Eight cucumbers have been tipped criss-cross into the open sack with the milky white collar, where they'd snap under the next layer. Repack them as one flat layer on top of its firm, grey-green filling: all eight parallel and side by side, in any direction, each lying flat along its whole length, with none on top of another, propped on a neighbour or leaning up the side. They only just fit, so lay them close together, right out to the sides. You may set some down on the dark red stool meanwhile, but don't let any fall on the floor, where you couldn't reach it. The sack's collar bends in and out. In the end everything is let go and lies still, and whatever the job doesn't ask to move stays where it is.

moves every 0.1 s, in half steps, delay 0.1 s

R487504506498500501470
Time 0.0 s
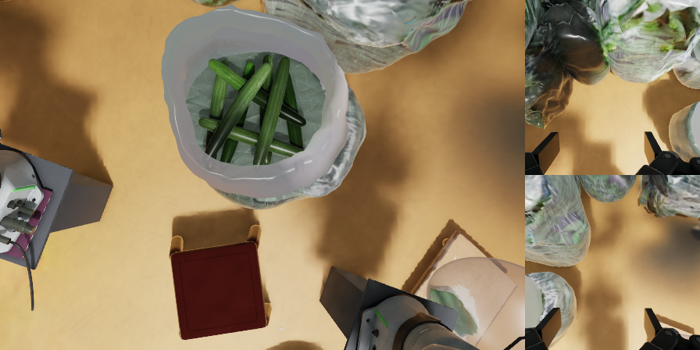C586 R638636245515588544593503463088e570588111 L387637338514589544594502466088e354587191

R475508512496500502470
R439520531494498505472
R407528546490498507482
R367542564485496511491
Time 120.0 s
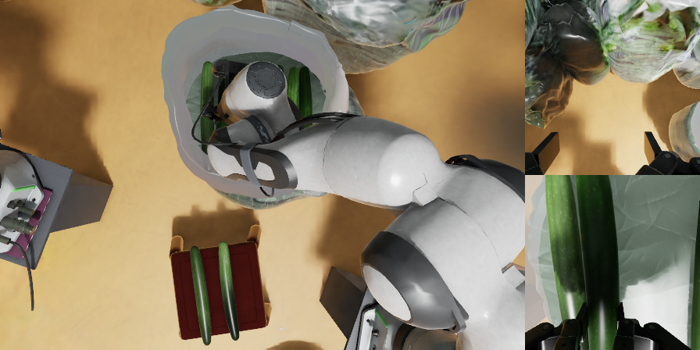C586 R489754289477597496597523493032e559607233 L387637338514589544594502466088e354587191

R493500494495490503490
R496496495495492503490
R496490495496492502490
R496488495496492502490
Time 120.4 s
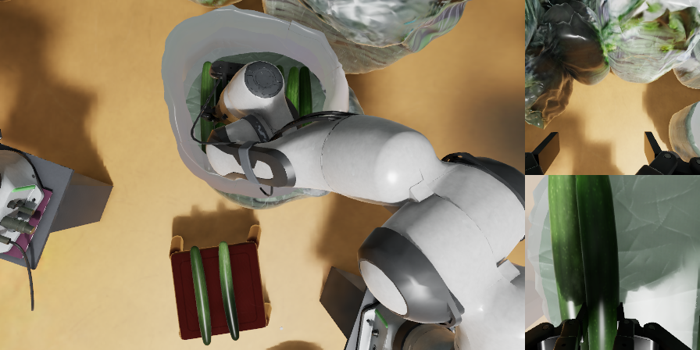C586 R489756289476597496597524496032e559609233 L387637338514589544594502466088e354587191

R495488494496492502490
R495488494495494503490
R495488494496496502490
R497490495
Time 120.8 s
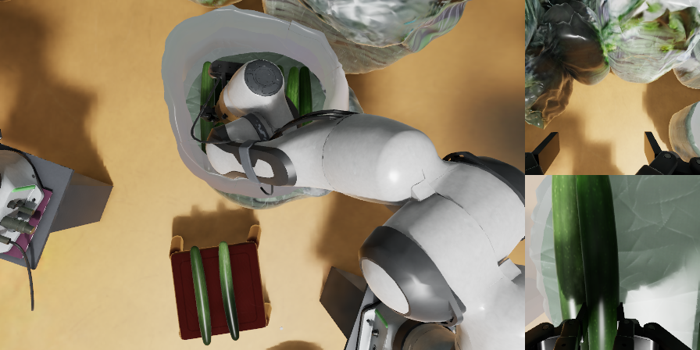C586 R488755289476597495597524498032e559609234 L387637338514589544594502466088e354587191

R500492496
R503494496
R503496496
R501496497
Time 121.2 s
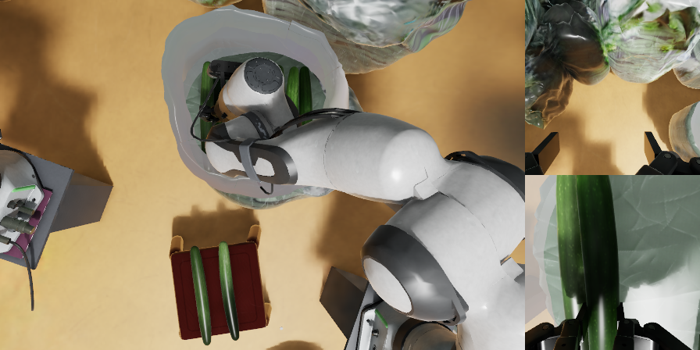C586 R488755289476597494597524499032e560609234 L387637338514589544594502466088e354587191

R501496497
R501494497
R502496499
R502496499
R503498496
R503500496
R503500496
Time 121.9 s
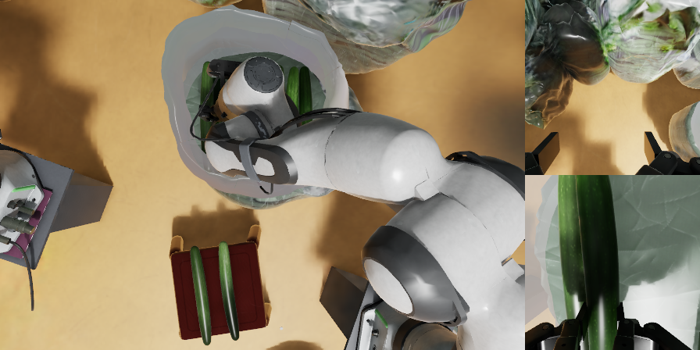C586 R488754289475597494597525498032e560608234 L387637338514589544594502466088e354587191

R503500496
hold
hold
hold
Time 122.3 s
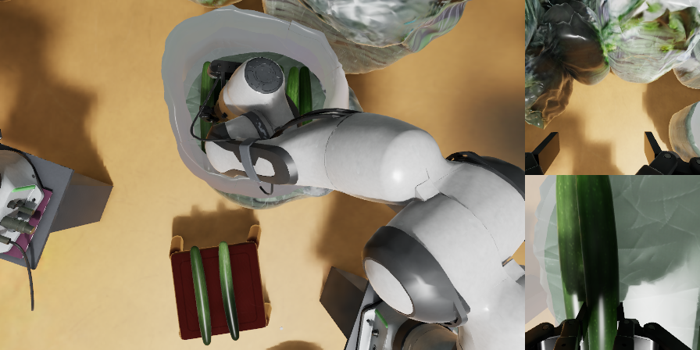C586 R488754289475597493597524498032e560608234 L387637338514589544594502466088e354587191

hold
hold
hold
R501502502500500500514
R501502502500500500509
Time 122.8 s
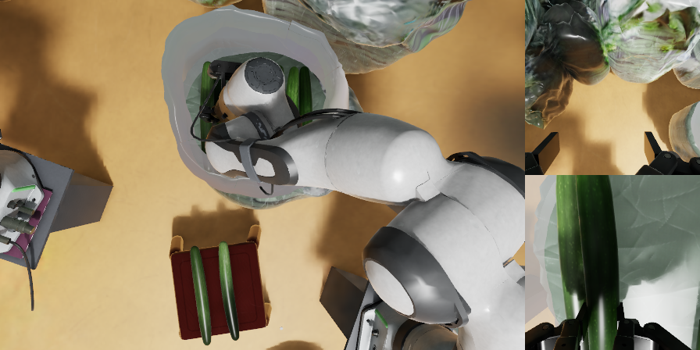C586 R488754288475597493597524498032e560608233 L387637338514589544594502466088e354587191

R501502502500500500509
R501502502500500500509
hold
R502506499
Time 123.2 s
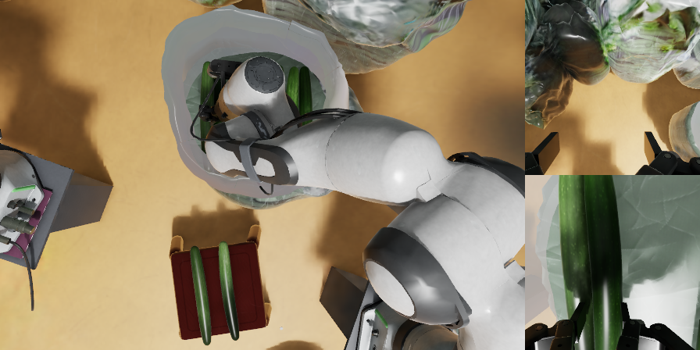C586 R488753289475597494597525498041e560608233 L387637338514589544594502466088e354587191

R502508499
R502506499
R501506497
R499506498
R499506498
R498504501
R501492502
R504478503
R511452506
R517428508
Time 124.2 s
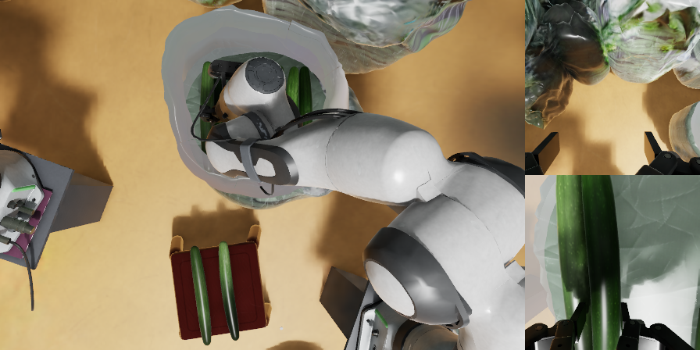C586 R488753289475597493597525498041e561606233 L387637338514589544594502466088e354587191

R532384507498498496500
R544348504499498494500
R559316499500498485500
R569298492499498478500
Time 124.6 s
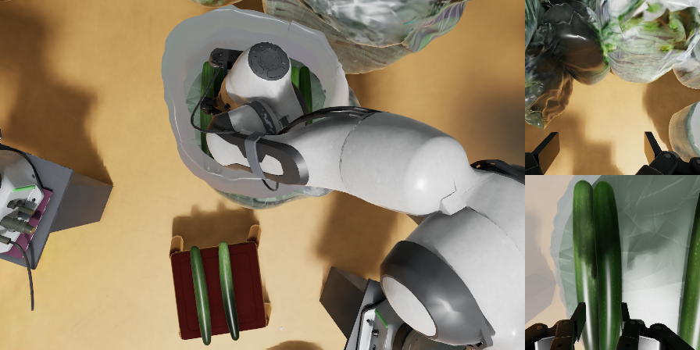C586 R491737292477597493597523499041e564597227 L387637338514589544594502466088e354587191

R576292484500498471517
R580292482502500466517
R569306454504498461515
R556318430504498461505
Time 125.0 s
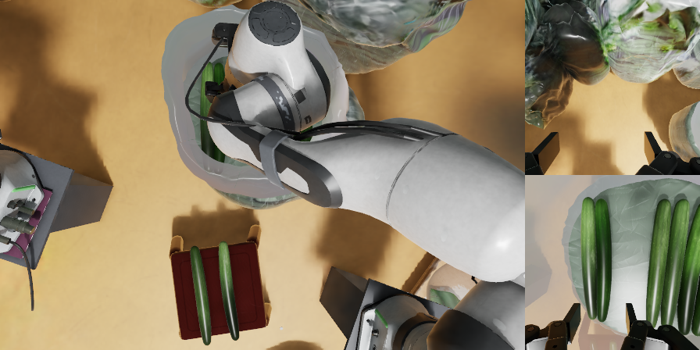C586 R499707291489599490599511502058e568581214 L387637338514589544594502466088e354587191

R524362385504498465500
R499400351506498471500
R478450329507498477500
R464486318507498481500
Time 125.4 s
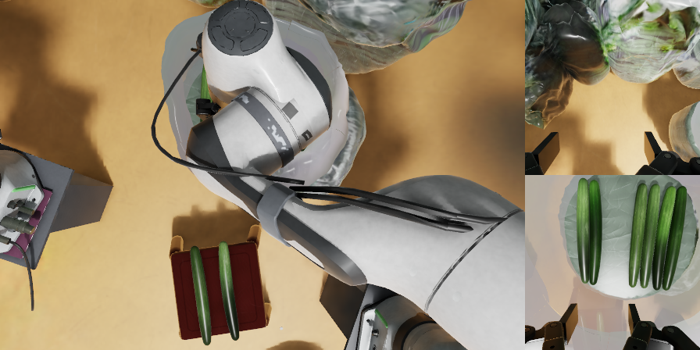C586 R498689275501599489600500505058e570572201 L387637338514589544594502466088e354587191

R460512320506498484500
R461526326507498486500
R459540336510498489500
R455550342512498492500
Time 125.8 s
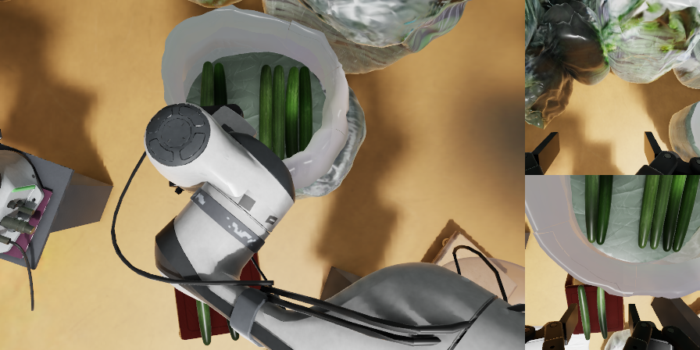C586 R488691242509599487599492509058e569568190 L387637338514589544594502466088e354587191

R455566351514498493500
R455578356514498493500
R454596365514498493500
R451614371514498496500
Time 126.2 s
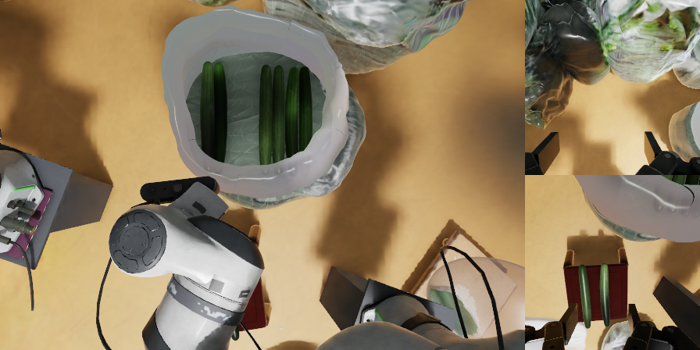C586 R481701216513599490599488511058e564569187 L387637338514589544594502466088e354587191

R450632380514500496500
R450646384512500497500
R454658391512500497500
R454666396510500498500
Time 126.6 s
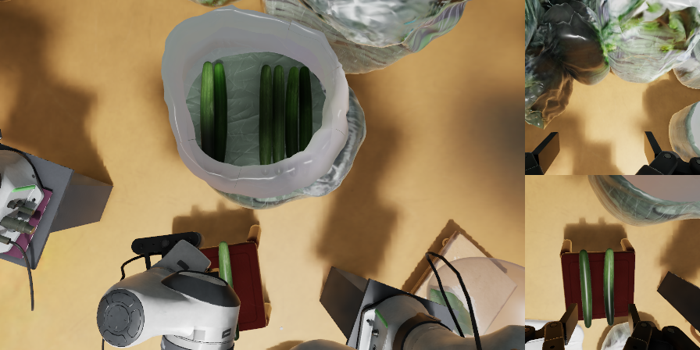C586 R477720196517598495598483513058e553575188 L387637338514589544594502466088e354587191

R452670406510500498500
R449674409510500498500
R447664419510500498500
R447654425511500499500
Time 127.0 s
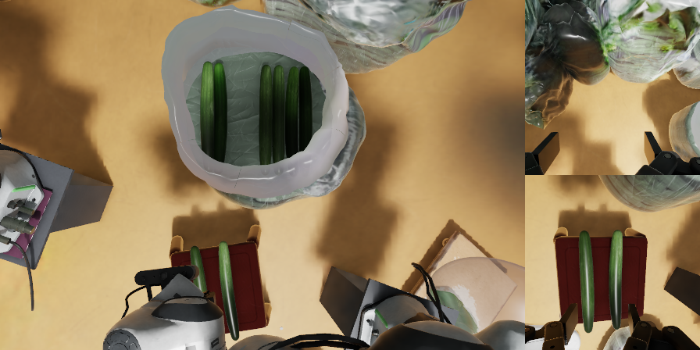C586 R475743180522598498597479514058e537587188 L387637338514589544594502466088e354587191

R450630440509500500500
R451608452510500502500
R457578469508500503500
R460556481507500506500
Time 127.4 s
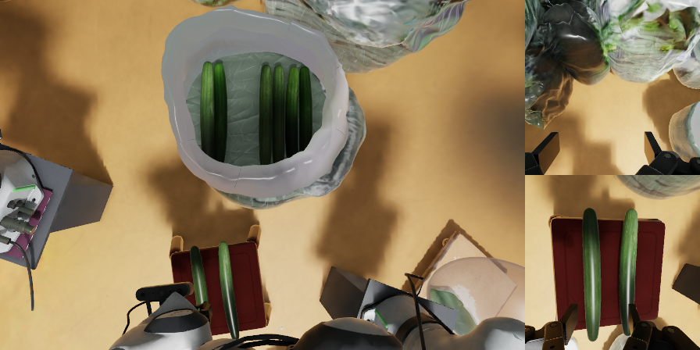C586 R472758171525597500596476514058e526599185 L387637338514589544594502466088e354587191

R466534494505500506500
R470520501503502507500
R473510504503502507500
R478508504503502507500
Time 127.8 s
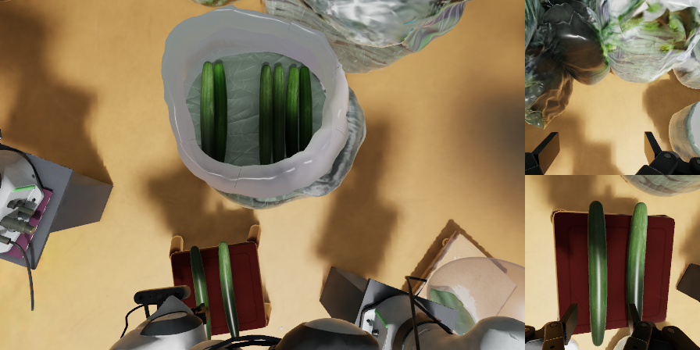C586 R470763169525597501596475514058e523604184 L387637338514589544594502466088e354587191

R480506500503500507500
R482508500503500507500
R484506499503500505500
R488506499
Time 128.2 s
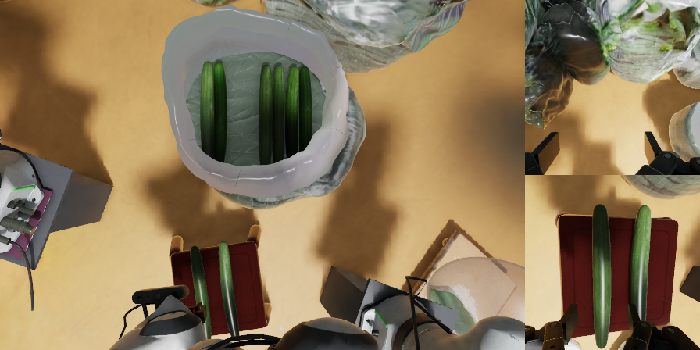C586 R469763170523597503596477514058e523604184 L387637338514589544594502466088e354587191

R493504499
R496502497
hold
hold
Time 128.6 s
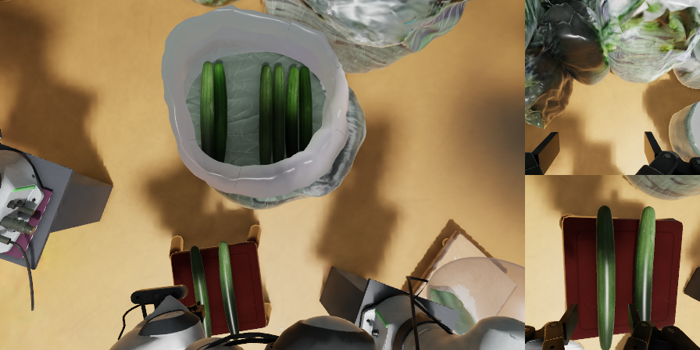C586 R468764170522598503597478513058e522605184 L387637338514589544594502466088e354587191

hold
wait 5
R504512500
R506528499
R514570496
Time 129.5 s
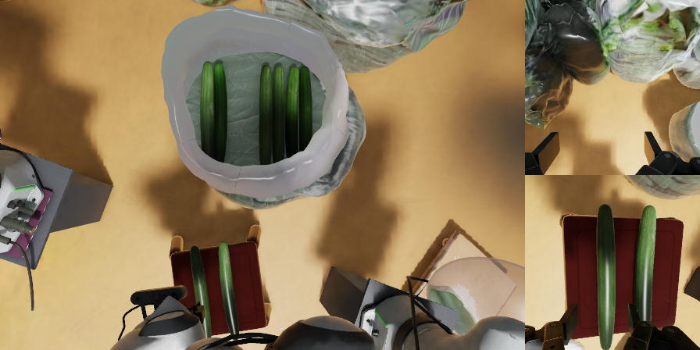C586 R468764170522598503597478514058e522606184 L387637338514589544594502466088e354587191

R516608492
R516630497
R514638498
R510618502
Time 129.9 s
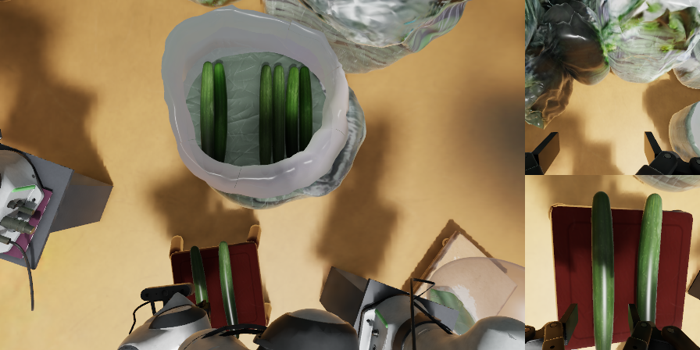C586 R471776168522597502596478514058e519614184 L387637338514589544594502466088e354587191

R504596505
R500568509
R496548511
R493528510
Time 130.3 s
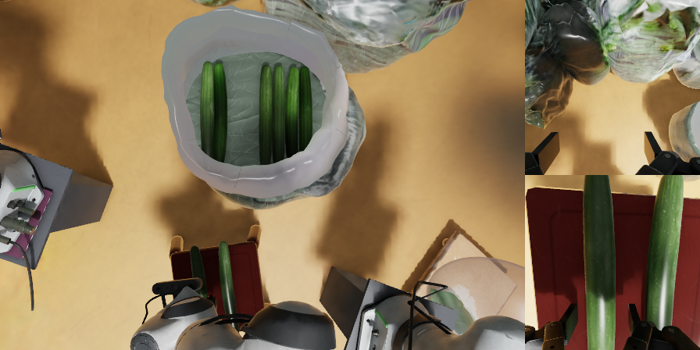C586 R474790167523597501596477513058e515625183 L387637338514589544594502466088e354587191

R493516510
R493508510
R493504510
R495504509
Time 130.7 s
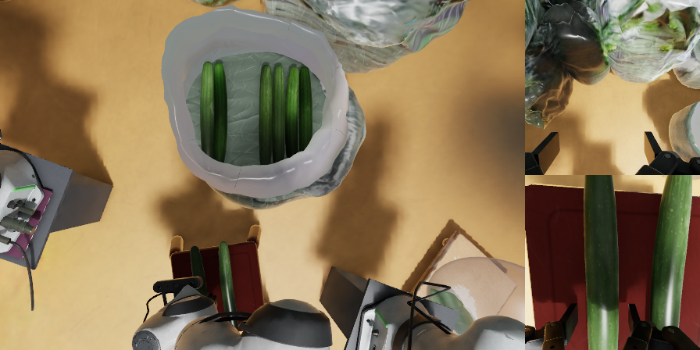C586 R474793168523597501596477513058e515627183 L387637338514589544594502466088e354587191

R495504509
R496504506503500501460
R499504503503500501460
R499502503502500499460
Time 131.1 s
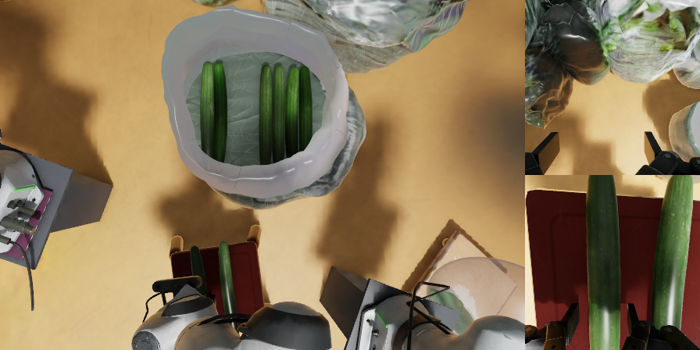C586 R473793169522598503597478513046e514627182 L387637338514589544594502466088e354587191

R500502500500500500460
R500500500500500500464
R497500499500500500468
R497500499500500500468
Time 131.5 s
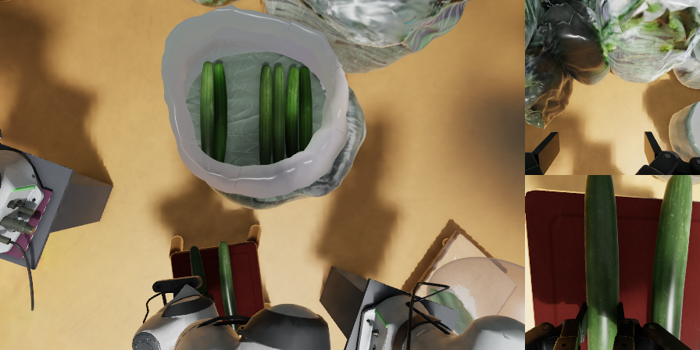C586 R473793169522597503596477513032e514627181 L387637338514589544594502466088e354587191

R497500499500500500468
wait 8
R497486499
R497474499
R493440499
R493406499
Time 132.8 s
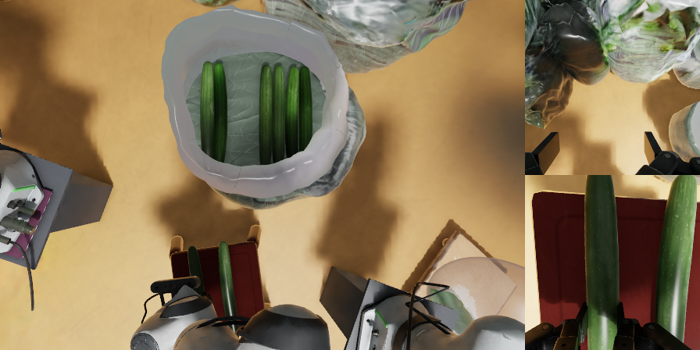C586 R472793169521598503597478514032e514627181 L387637338514589544594502466088e354587191

R490352502
R496308506498502496490
R512276521496502495490
R530260537494502496490
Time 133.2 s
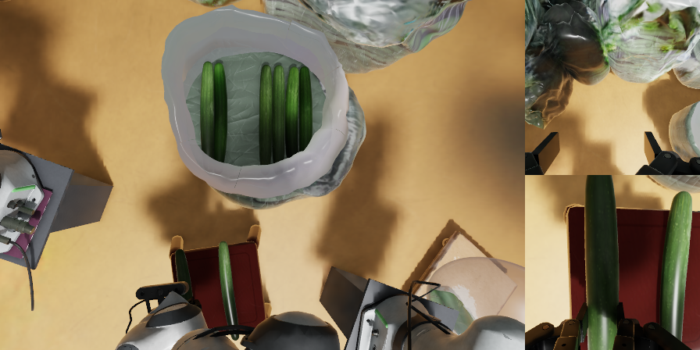C586 R463778168518598504597482513032e517617181 L387637338514589544594502466088e354587191

R551260553491500495490
R567266564492500497490
R576274568490498498490
R578280567491498500490
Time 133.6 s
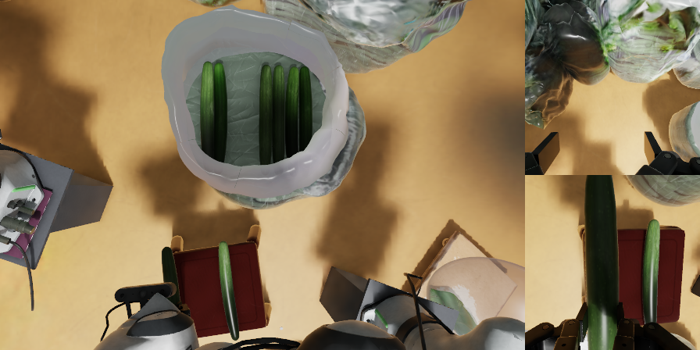C586 R460747176515599501598485511032e530595185 L387637338514589544594502466088e354587191

R580286573491498500490
R580292577491498500490
R585306593491498500490
R588318604489498501490
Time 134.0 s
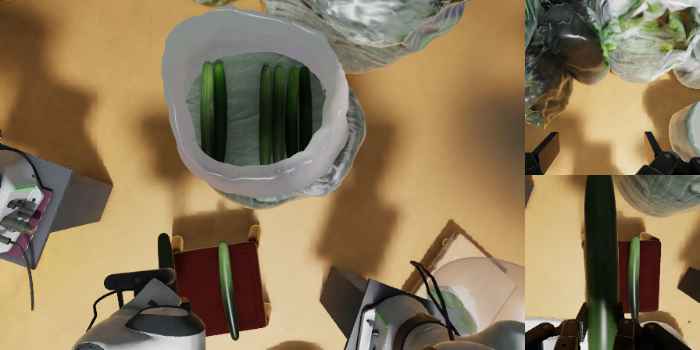C586 R463718188512599497599488510032e548577186 L387637338514589544594502466088e354587191

R596340621487498501490
R599358632486498502490
R603384644484500503490
R602404653481500502490
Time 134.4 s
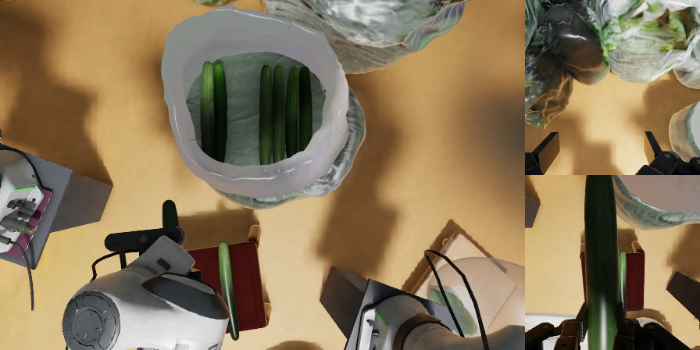C586 R472692211509599492599492510032e564568183 L387637338514589544594502466088e354587191

R600430658479500503490
R593446662479500503490
R587462662478500504490
R581472663475500503490
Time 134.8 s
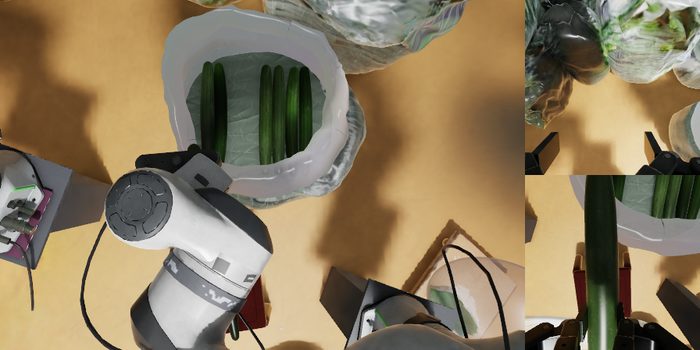C586 R484684235507599487599494508032e570566186 L387637338514589544594502466088e354587191

R574480662473498504490
R568484665473498504490
R563490667474498506490
R561492668472500506490
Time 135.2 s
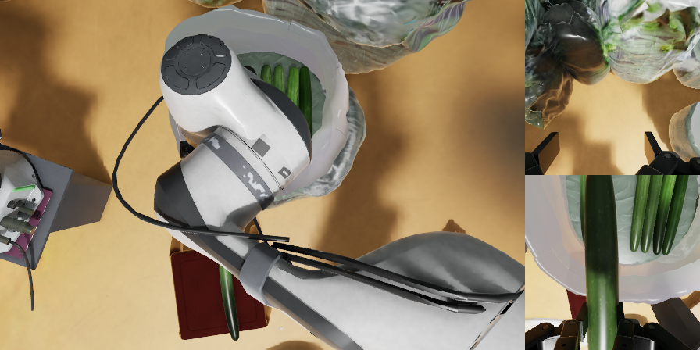C586 R496681262506598480600495507032e570570196 L387637338514589544594502466088e354587191

R555520660475500507490
R549548652475500507490
R534594616479500507490
R521628583481500507490
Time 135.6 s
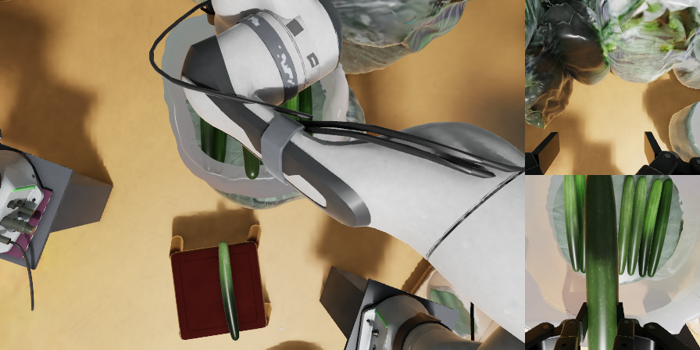C586 R506684288504596473600497505032e568579212 L387637338514589544594502466088e354587191

R508650545485500505490
R498660525489500505490
R487656510500500509490
R482648504506502513490
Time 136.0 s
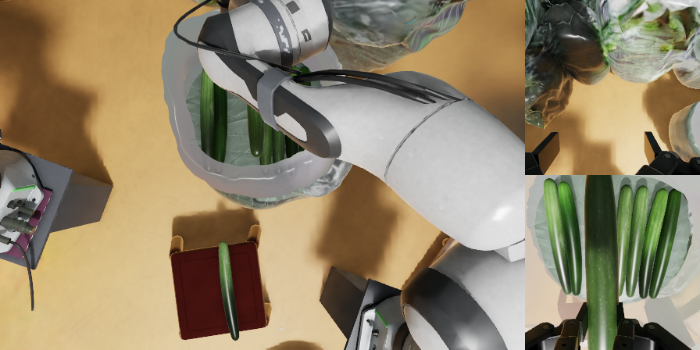C586 R508708296503595468600498503032e565592225 L387637338514589544594502466088e354587191

R471626494519504518490
R462610480528506522490
R461592468533506522490
R466582456533506520490
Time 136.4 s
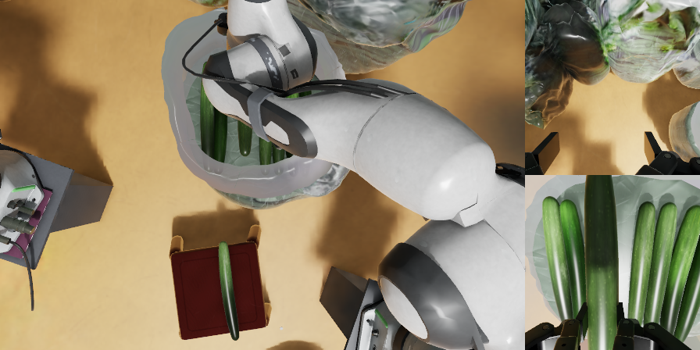C586 R501732299494598482600506501032e561600229 L387637338514589544594502466088e354587191

R481576454528506513490
R493570457526506508490
R506552466518506505490
R514538478513504500490
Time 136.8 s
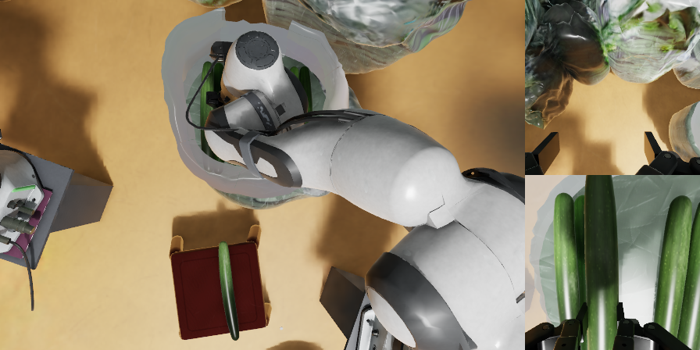C586 R496743294488599495599512501032e558600228 L387637338514589544594502466088e354587191

R518516487507504501490
R521500493
R520492495
R522490494
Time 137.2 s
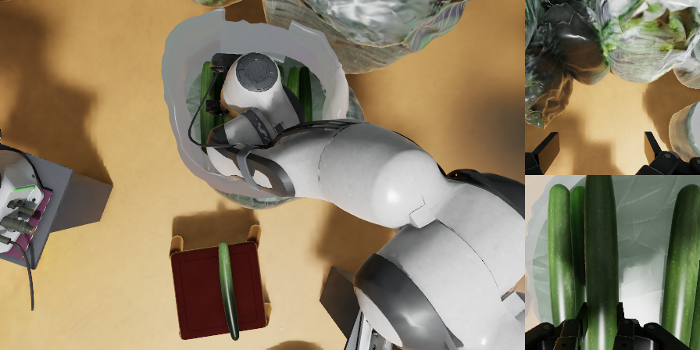C586 R495748293487599499599513501032e556602228 L387637338514589544594502466088e354587191

R521490493
R520490491
R518488492
R515488491
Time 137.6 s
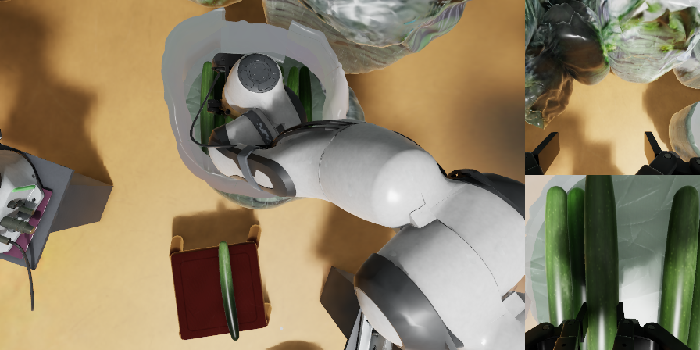C586 R496748293487599500599513500032e556602228 L387637338514589544594502466088e354587191

R510486493
R505490496
R500494496
R496498497
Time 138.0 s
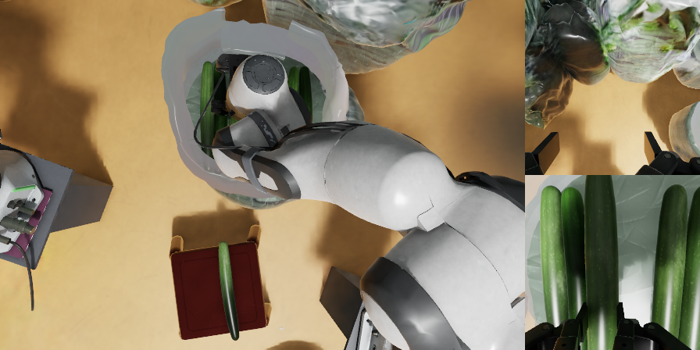C586 R498747292488599500599512500032e557600227 L387637338514589544594502466088e354587191

R495502498
R496504500
R494504501
R494504501
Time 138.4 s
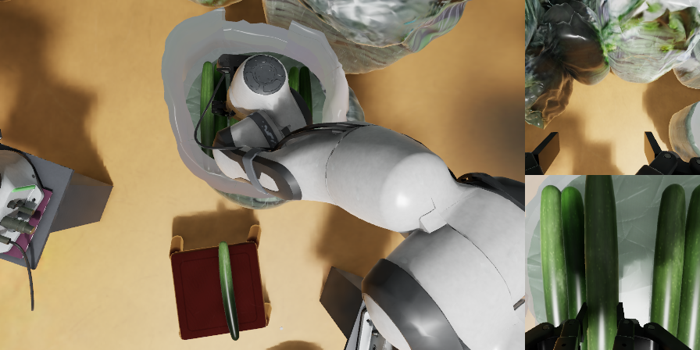C586 R498746292488599500599512500032e557599227 L387637338514589544594502466088e354587191

R496504500
R496504502
R497504504
R499504503
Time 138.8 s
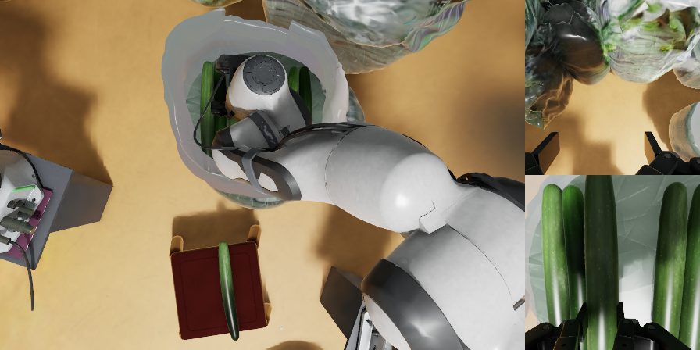C586 R498746292487599500599513499032e557599227 L387637338514589544594502466088e354587191

R499504503
R499504503
R499504503
R499504503
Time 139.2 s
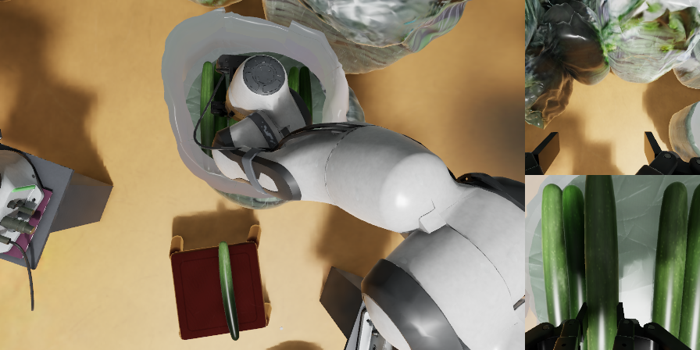C586 R498746292487599500599513499032e557599227 L387637338514589544594502466088e354587191

R497502504
R498502505
R498500505
R497500504
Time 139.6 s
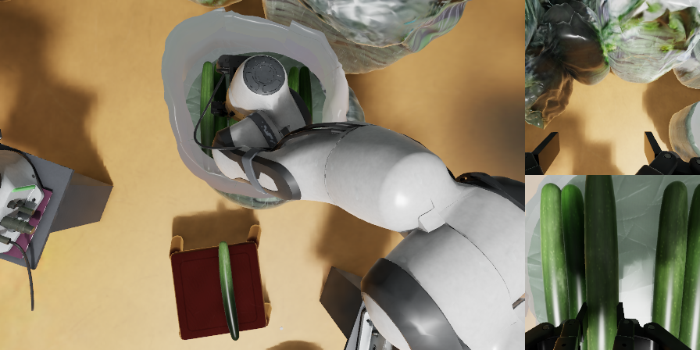C586 R498747292487599500599513499032e557600227 L387637338514589544594502466088e354587191

hold
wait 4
R500510500
R500520500
R498530501
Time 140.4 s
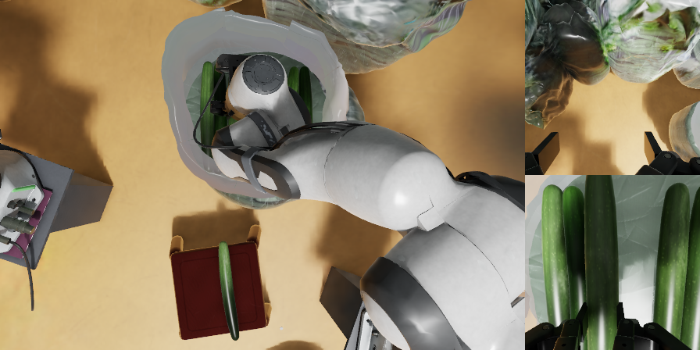C586 R498747292487599499599513500032e557601227 L387637338514589544594502466088e354587191

R496536502
R495536503
R495532503
R495520503
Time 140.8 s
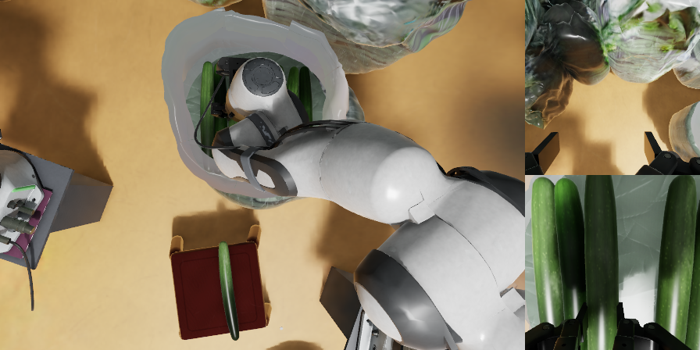C586 R498752292487599499599513499032e556603229 L387637338514589544594502466088e354587191

R495510504
R495504504
R495500504
hold
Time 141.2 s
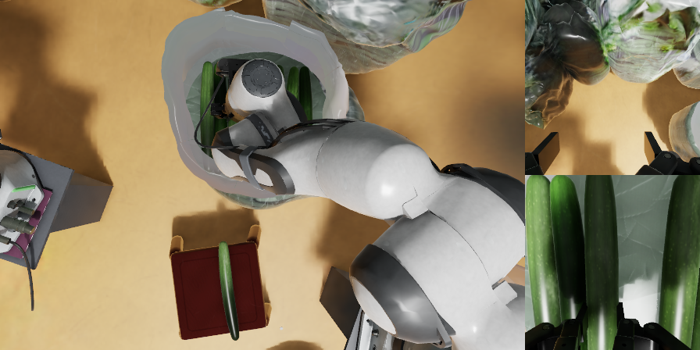C586 R497754292487599499599513499032e556605230 L387637338514589544594502466088e354587191

hold
R499500498501500497514
R499500498501500497509
R500500500501500497509
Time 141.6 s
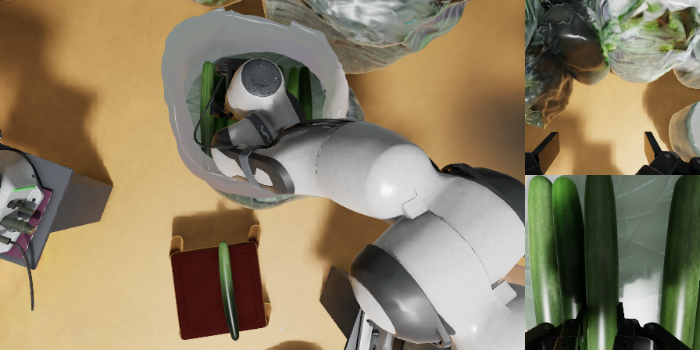C586 R497754292487599499599513500034e556605229 L387637338514589544594502466088e354587191

hold
R508504498
R510504498
R507504497
